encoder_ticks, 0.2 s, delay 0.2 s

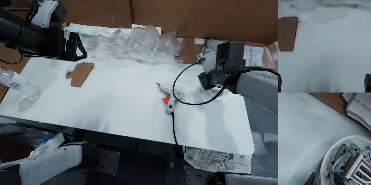R joints 7 94 55 -17 6 -27, 400 -200 71, 56 -4 -83, 43 -84 33, 20. L joints 13 77 98 -84 7 12, 275 272 302, 46 -2 -89, -2 -100 1, 98. Camera 55 -1 556, 42 16 -89, 18 -98 -9
2125,3121,2670,1859,2118,1744,20,2190,2923,3159,1093,2127,2184,98

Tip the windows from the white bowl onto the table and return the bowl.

2127,3155,2655,1904,2120,1763,20,2190,2923,3159,1093,2127,2184,98
